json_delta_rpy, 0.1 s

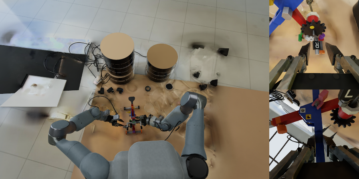R 358 47 223, 29 85 -43, -80 -3 -60, 18. L 333 144 153, -18 -71 -68, -97 0 26, 36. Camera 66 52 1517, 40 -2 -92, -5 -100 0

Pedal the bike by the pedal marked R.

{"right": {"position": {"x": -0.1, "y": 0.7, "z": 0.0}, "grip": 0.00}, "left": {"position": {"x": -2.7, "y": 6.5, "z": -4.7}, "rotation": {"roll": 0.3, "pitch": -4.2, "yaw": 0.2}, "grip": 0.37}}
